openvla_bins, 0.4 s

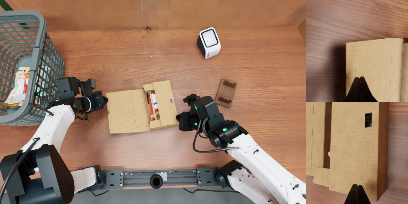R 103 65 718, -52 -7 85, 85 0 52, 0. L -206 -7 762, 41 -13 90, 84 -32 -43, 0. Camera 793, 0 -33 -95

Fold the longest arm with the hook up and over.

128 128 128 128 128 128 0 128 129 128 126 128 128 0
